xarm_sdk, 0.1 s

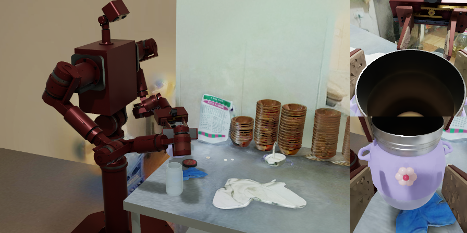R 418 -170 204, -33 82 -47, 93 38 1, 51. L 393 -108 222, 61 -77 -18, -79 -62 0, 67. Camera 955 -1677 881, -32 88 -34, 94 34 0
right.set_servo_cartesian([418.0, -170.0, 204.4, 179.2, -62.1, 112.7])
right.set_gripper_position(586)
left.set_servo_cartesian([393.4, -107.7, 221.6, -179.1, -79.7, -52.9])
left.set_gripper_position(770)

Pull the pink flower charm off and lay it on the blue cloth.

right.set_servo_cartesian([417.0, -168.0, 203.8, 179.7, -62.2, 112.6])
right.set_gripper_position(547)
left.set_servo_cartesian([393.4, -107.7, 221.6, -178.9, -79.7, -53.1])
left.set_gripper_position(296)
